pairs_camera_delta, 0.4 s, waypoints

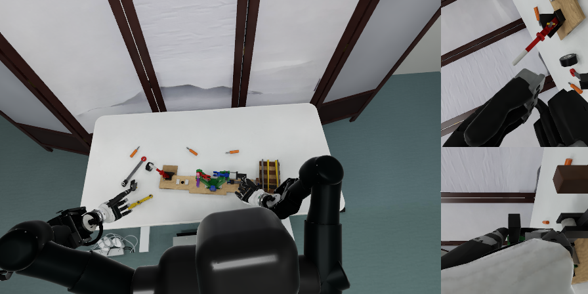R 83 120 1087, -46 -78 43, 1 48 88, 12, tips -18 143 184, -14 175 188, -25 143 149, -46 148 144, -68 151 138. L -351 168 1014, 42 -75 51, -40 35 85, 21, tips 44 120 189, 45 182 194, 49 130 149, 69 135 140, 89 138 130. Camera 1143, 0 -47 -88

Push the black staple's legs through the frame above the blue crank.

R: position x=-7 y=+0 z=+0 rotation rx=+0.0 ry=-0.1 rz=+0.0 grip=-12 thumb thumb_x=+0 thumb_y=+0 thumb_z=+0 middle middle_x=+0 middle_y=+0 middle_z=+0 | L: rotation rx=-0.1 ry=+0.0 rz=+0.1 grip=+5 thumb thumb_x=+0 thumb_y=+1 thumb_z=+0 index index_x=+0 index_y=-1 index_z=+0
